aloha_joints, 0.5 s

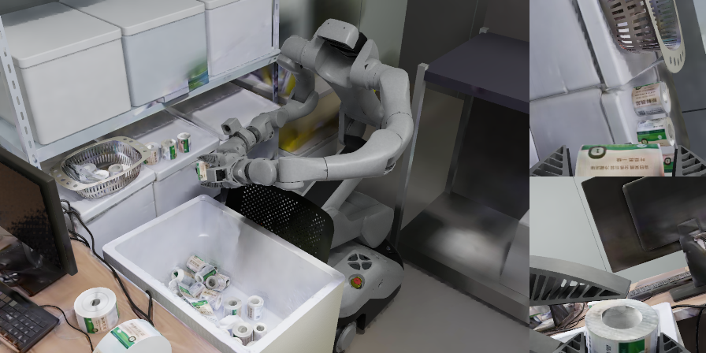R joints -91 -11 -6 -146 25 -11 -8, 499 -143 381, 99 17 2, 16 -93 -33, 48. L joints -25 38 75 -75 -140 61 3, 519 -132 390, -3 -91 -42, -27 -40 88, 72. Camera 1482 1007 1381, -61 -56 -56, -67 74 0
[-0.430, 0.659, 1.316, -1.303, -2.452, 1.070, 0.045, 0.60, -1.584, -0.193, -0.097, -2.553, 0.430, -0.198, -0.133, 0.40]

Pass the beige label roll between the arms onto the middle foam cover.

[-0.473, 0.727, 1.300, -1.272, -2.456, 1.174, 0.014, 0.62, -1.595, -0.192, -0.082, -2.553, 0.436, -0.192, -0.122, 0.34]
